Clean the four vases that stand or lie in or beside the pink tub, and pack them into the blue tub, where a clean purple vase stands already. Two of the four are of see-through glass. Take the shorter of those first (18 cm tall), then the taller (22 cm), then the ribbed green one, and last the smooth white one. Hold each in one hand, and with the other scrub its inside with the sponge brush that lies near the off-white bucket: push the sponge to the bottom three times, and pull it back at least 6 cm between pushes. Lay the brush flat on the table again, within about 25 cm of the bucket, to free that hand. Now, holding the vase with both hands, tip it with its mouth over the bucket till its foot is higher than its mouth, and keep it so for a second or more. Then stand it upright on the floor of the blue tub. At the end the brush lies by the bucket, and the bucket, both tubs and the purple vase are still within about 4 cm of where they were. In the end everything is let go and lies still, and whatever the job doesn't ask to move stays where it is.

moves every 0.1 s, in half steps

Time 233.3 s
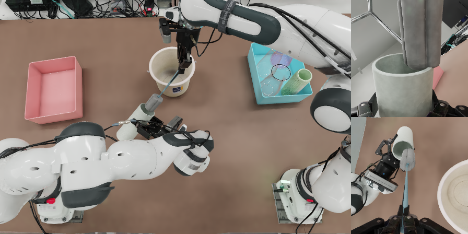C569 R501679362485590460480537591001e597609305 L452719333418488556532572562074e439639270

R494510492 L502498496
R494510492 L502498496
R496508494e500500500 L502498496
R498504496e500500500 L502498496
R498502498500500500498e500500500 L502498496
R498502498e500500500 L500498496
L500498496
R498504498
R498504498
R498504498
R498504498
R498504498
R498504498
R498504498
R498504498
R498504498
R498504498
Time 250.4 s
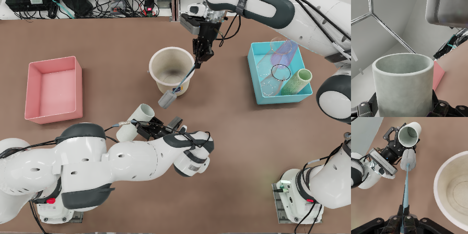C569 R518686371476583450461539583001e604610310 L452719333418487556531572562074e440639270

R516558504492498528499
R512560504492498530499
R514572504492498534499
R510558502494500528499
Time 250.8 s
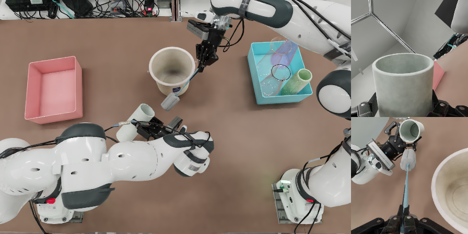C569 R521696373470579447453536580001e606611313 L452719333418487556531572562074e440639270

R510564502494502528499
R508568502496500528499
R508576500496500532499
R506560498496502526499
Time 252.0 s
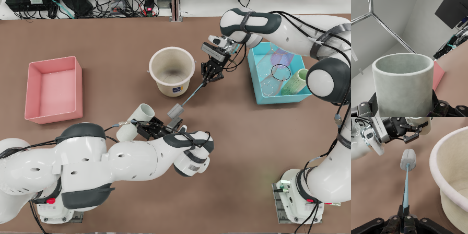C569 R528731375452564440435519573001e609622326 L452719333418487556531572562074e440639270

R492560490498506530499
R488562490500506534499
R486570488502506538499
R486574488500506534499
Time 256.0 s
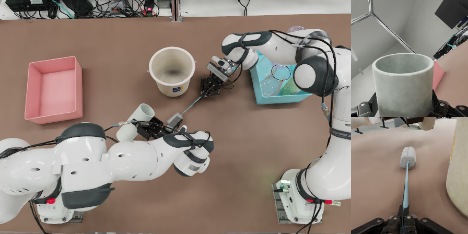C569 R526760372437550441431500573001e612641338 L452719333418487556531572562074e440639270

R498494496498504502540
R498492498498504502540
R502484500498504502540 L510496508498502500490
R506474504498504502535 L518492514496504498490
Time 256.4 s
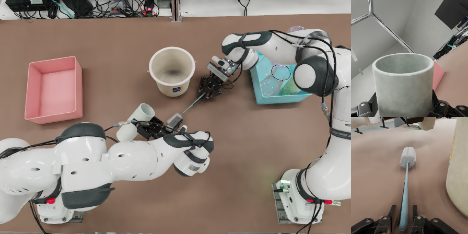C569 R527760372437550441431500573033e612641338 L452719333419487557532572562074e440639270

R516448514498504502522 L534486524492508496490
R524420520498504502509 L546480532488510496490
R526414518 L544476528486508494490
R524398514496506496500 L550470532484508494490
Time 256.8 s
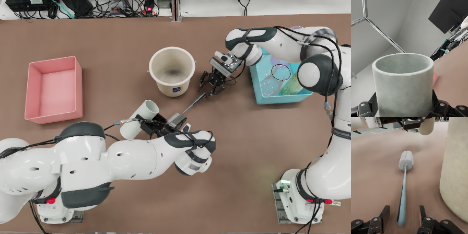C569 R529754377435550442432498574049e614638337 L457718338422490562536573558074e439638270

R520392510494508490500 L554468536484510492490
R518386504492510486500 L560466542482512492490
R516408492492508486500 L546472530484508494490
R514408488492508486500 L548472530484508494490
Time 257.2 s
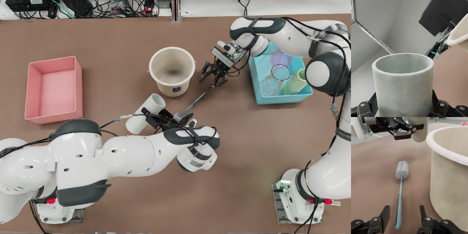C569 R529742381435551444435500576049e615632334 L464715343425495566541575552074e438635271

R512406484492510484500 L552470534484510494490
R512398486490512482500 L562468540482512492490
R512416484492510486500 L548474530486508494490
R506412484492510486500 L550470532484510494490
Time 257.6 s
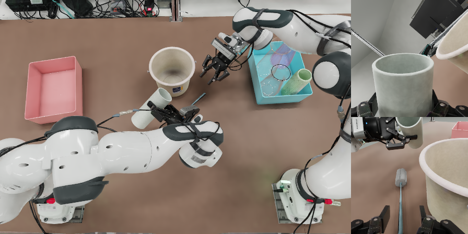C569 R529730382436554445438505578049e616625330 L471712348429501571547576545074e437633272

R502408482492510486500 L554470536484512494490
R496398484492512484500 L564468542482514492490
R496418482492510486500 L548472530486510494490
R490414480494512486500 L546472528486508494490
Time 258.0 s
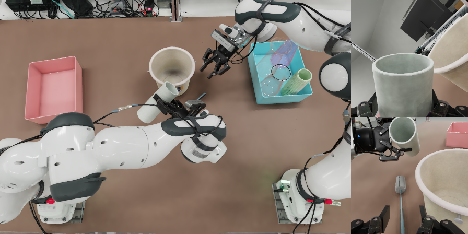C569 R528718383436557448442510581049e616619325 L478708354434508575552577537074e435631274

R486412478492512486500 L546472528486510496490
R480402478492514486500 L552472532484512496490
R486420478492512490500 L542476524488508496490
R478418476492514490500 L534476520490506496490
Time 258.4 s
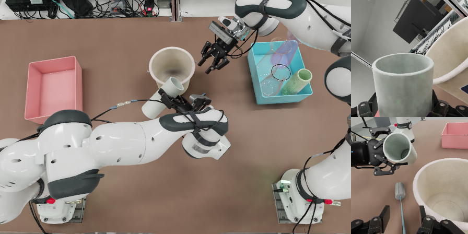C569 R525707384437559450447514583049e615614320 L484706359438514578556577531074e434630275

R472416476492516490500 L530478516490504498490
R464408474490518488500 L530480516490506498490
R472426476492514490500 L524482510492504498490
R464426474492518490500 L518484506494504498490
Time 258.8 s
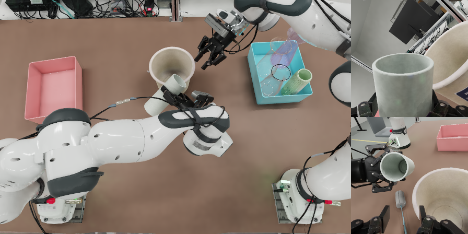C569 R521698382436560452452518586049e614611316 L486705361440516578557577528074e434629276

R452428474492522490500 L514486502
R442426474492526488500 L512488502
R456444476494520490500 L510488502
R450474468496516492500 L508488502
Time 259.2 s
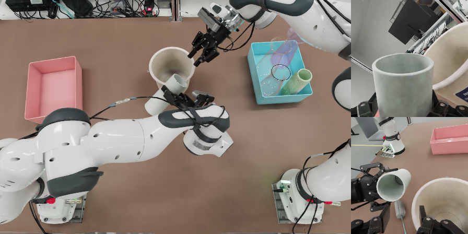C569 R513689381435562455459522589049e613608312 L487705361440517579558577527074e434629276

R444504462496514494500 L508488502
R440524458494512496500 L508488500
R440536454494510496500 L506490500
R448536458494508498500 L506492500
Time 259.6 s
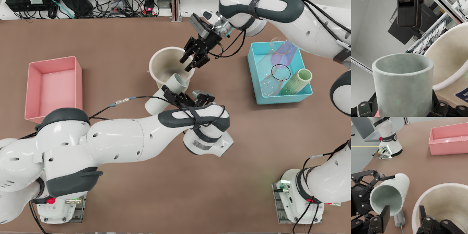C569 R503692375435563457463523590049e610607310 L487704361441517579558577527074e433629276

R456534466496508498500 L506492500
R466528474496506498500 L506492500
R472522478496506498500 L506492500
R480512484496506500500 L506492500
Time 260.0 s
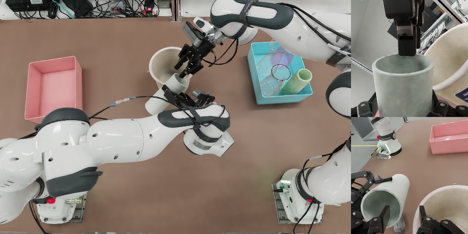C569 R498697372435563458463523590049e608608310 L487704361441517579557578526074e433629276

R482510486496506500500 L504494500
R484508488496506500500
R484508486496506500500
R482508486496506500500
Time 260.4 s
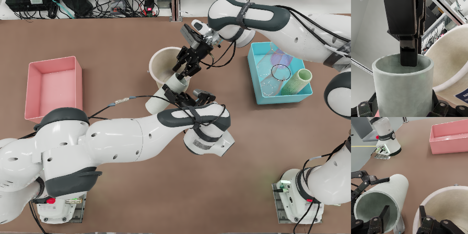C569 R496699371435563458464523590049e607609311 L488703361441518579558578526074e433628276

R482510484496506500500
R482510486
R488506488
R492502490
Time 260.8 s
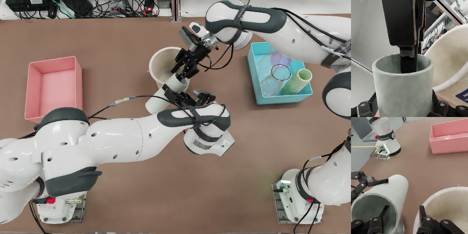C569 R494700370435563458464524590049e606609311 L488703361441518579558578526074e433628276

R494498492
R496496494
R496496494
R496496494
R496496494
R496496494
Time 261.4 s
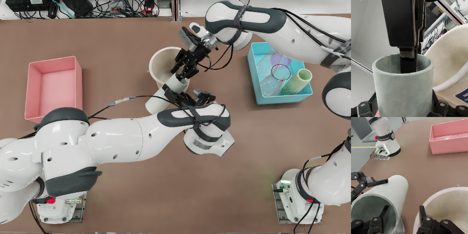C569 R494700370434563458465524590049e606609311 L488703361441518579558578525074e433628276

R496496492
R498496492
R500496494
R502496496
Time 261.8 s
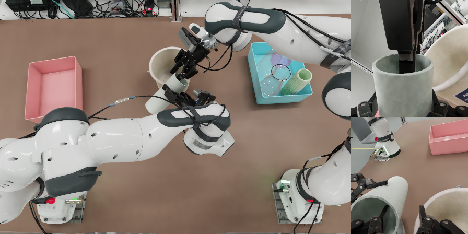C569 R493701369434562458465524591049e606609311 L488703361441518579558578525074e433628276

R504496496
R504496496
R504494496
R504494498
R502494498
R502494498
R504494492500500498479
R504496486498500500479
R504496486498500500460
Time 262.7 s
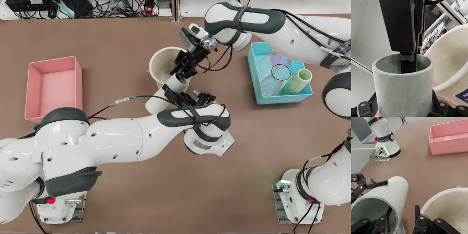C569 R493701369434562458465525591031e606609311 L488703361441518579558578525074e433628276

R504496488498500500466
R506494492500500498473
R506492498502502498487
R506492500502500500494 L504498494
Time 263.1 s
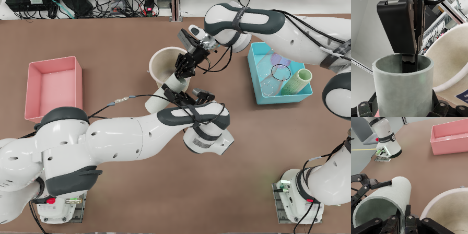C569 R493701367434561457465526590006e606609311 L487703362441518578557578526074e433628277

R506492500502500500494 L504498494
R506492500502500500494 L504498494
R506492500 L504498494
R506492500 L504498494
R506492500 L504498494
R506492500 L504498494
R504492502500502502494 L502496498500500502490
R502492506 L500496500498502504490
R500490516496504510494 L496492510496502512490
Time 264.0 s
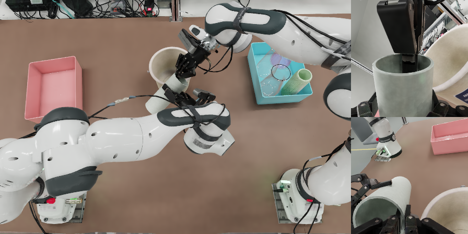C569 R494701367434561457466526590006e606609310 L488703361441518579557578525074e433628276

R496488524494506518494 L490488520492504518490
R494484536490506526495 L486480534488506526490
R490482546486506534495 L482476544486508532490
R486480554484506540495 L478474554482510538490
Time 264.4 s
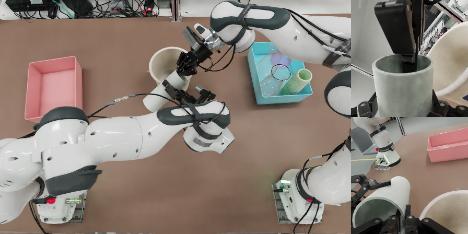C569 R494699370426552458467527591006e608610312 L488700364441515579549585520074e433628277

R484482562480508544495 L474474562480512542490
R480482566480508546495 L472474568478512544490
R478484570480506548495 L470474570478512544490
R476484568480506550495 L468472570478514544490
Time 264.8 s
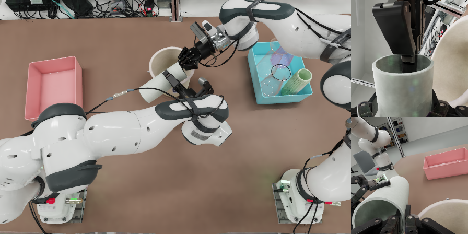C569 R493696378415532459467529590006e610615319 L487696372442511581531595509074e432628279

R474484568480506550495 L468472570476514544490
R474484568480508550495 L468472570476514546490
R476484566480508550495 L470472570476514546490
R478484568480508552495 L474472570478514546490
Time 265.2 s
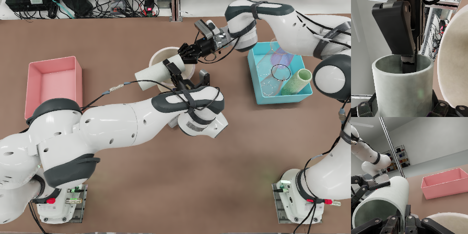C569 R492694386408509461466532589006e612624328 L485691380444508582510599497074e430626282

R480486566482508550495 L476474570478516544490
R482490552488504540495 L478482554484512534490
R484494548490504536495 L480484550484512530490
R486492542490504534495 L482484546486510528490
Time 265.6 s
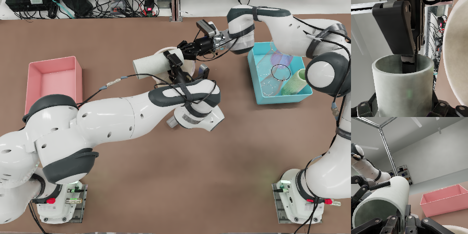C569 R490693392407491465464533587006e614633334 L484688387446506584493599489074e429625284

R488492540492506532495 L484484544486512526490
R490494534494504526495 L486488536490510520490
R490496530496504524495 L488492532490510518490
R490498528496504522495 L488492530492510516490
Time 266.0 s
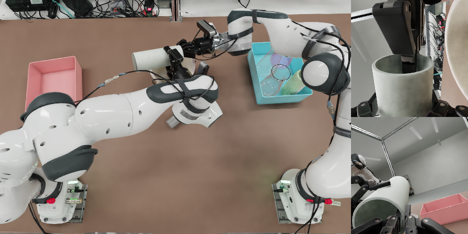C569 R490692395407482467463534586006e614639337 L483687391447505585485598485074e428625285

R492498528496504522495 L488492530492510516490
R492498528496504522495 L490494530492510516490
R492498526496504522495 L490494530492510516490
R492498526496504522495 L490494530492510516490
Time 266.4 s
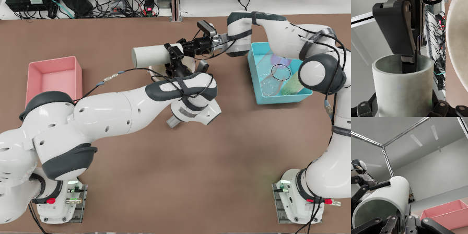C569 R490691398408475469462534586006e614642339 L483686393448504585479596482074e428624286

R494500522498504518495 L490496524492508512490
R494500518500502514495 L490498520494508508490
R494500514500502512495 L490498516496506506490
R496500512502502510495 L490498514498506506490
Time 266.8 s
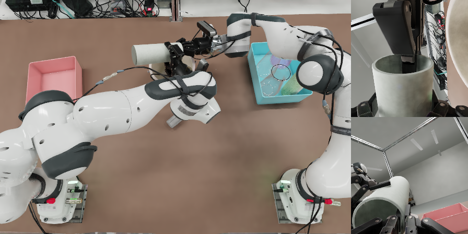C569 R489691399409472470461534586006e614645340 L483685395449504586476595481074e428624286

R496500512502502510495 L490498512498506504490
R496502512502502510495 L492500512498506504490
R496502510502502510495 L490500512498506504490
R496502510502502510495 L490500512498506504490
R496502510502502510495 L492500512498506504490
R496502510502502510495 L492500512498506504490
R496502510502502510495 L490500512498506504490
R496502510500502508495 L492500512498506504490
R496502510500502506495 L492500510498506504490
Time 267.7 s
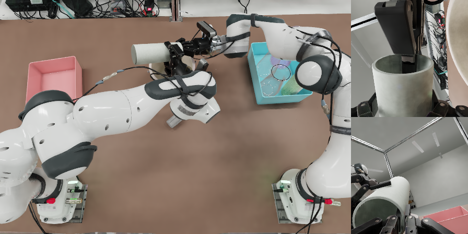C569 R489691399410469470461532586006e614647340 L483685395449504586475595480074e428624286

R498502508 L492500510498506502490
R498502508 L494500508498506502490
R500500508 L494498508498506500490
R500500506 L496498508498506500490
R500500506 L496498508498506500490
R500500506 L496500508500506500490
R500502506 L496500506500506500490
R500502506 L496500506500506500490
R500502506 L496500506498506500490
R500502506 L496500506498506500490
R500502506 L496500506498506500490
R500502506 L496500506498506500490
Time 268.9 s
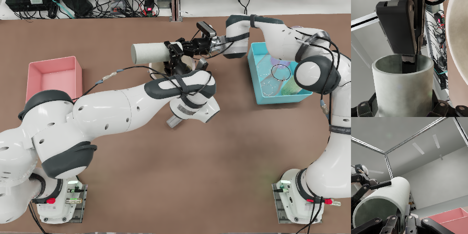C569 R489691400410468470460531586006e614648341 L483685396449504586474595480074e427624286

R500502506 L496500506500506502490
R500502504 L494500504500506502490
L494500502
L494502500
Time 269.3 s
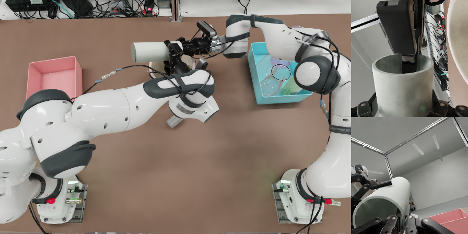C569 R489691401410467471461531586006e614649341 L483685397450504586474594480074e427623287

L494502500
L494502500
L494502500
L494502498
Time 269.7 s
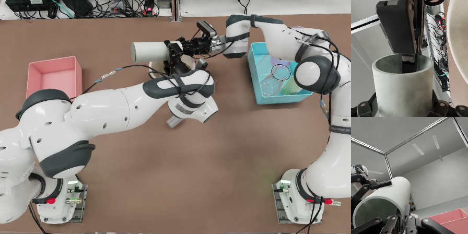C569 R489691401410467471461531586006e614649341 L483685397451504587473594480074e427623286

L494502498
L496500498
L496500498
L496502498
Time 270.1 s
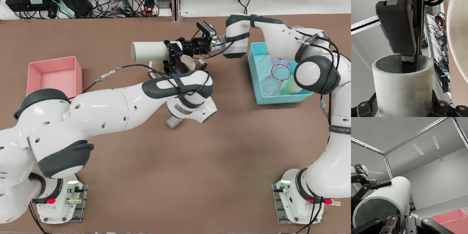C569 R489691401410467471461531587006e614649341 L482685397452504587473594481074e426622286

L496502498
L496502498
L498500498
L498500498
R504500498 L500500498500498498490
R506500498500498494495 L502498498498498494490
R516496498498498488495 L510498498498498488490
R524494498498498480495 L516496498496498482490
R536490496496498470495 L528494496494498472490
R546486494494498464495 L536492494492496464490
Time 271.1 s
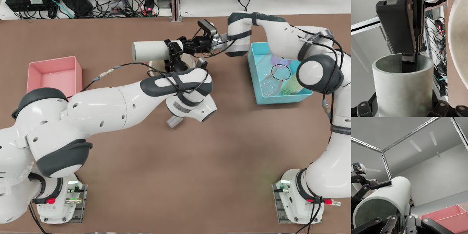C569 R490690402408473472463534586006e615645340 L484685398453507588479596481074e425621287

R558484490492498456495 L548492490490496456490
R566482490490498450495 L556492490488494452490
R572482488490498446495 L562494488488494448490
R576482488490500444495 L566496488488494448490
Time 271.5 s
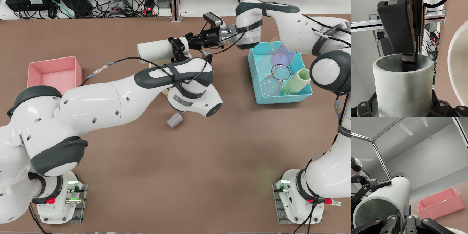C569 R497687402405491471470544584006e618632334 L490683398457520588499597477074e423620287

R578482488490500444495 L568498488486494448490
R580482488490500444495 L570498488486494448490
R580482490490502446495 L572500490484494448490
R580482490490502446495 L572500490484494448490
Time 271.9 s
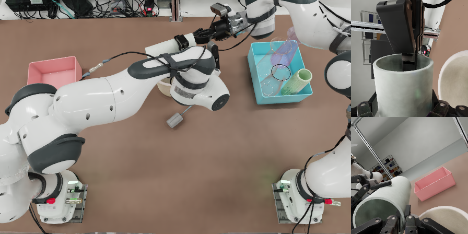C569 R507684401405514471483554582005e619619326 L499681398464534587523594473074e422619289

R580482490490502446495 L574500490484494448490
R580480490490502448495 L574500490484494448490
R580480490490500448495 L576500490484494448490
R578480492492500448495 L576500490484494448490
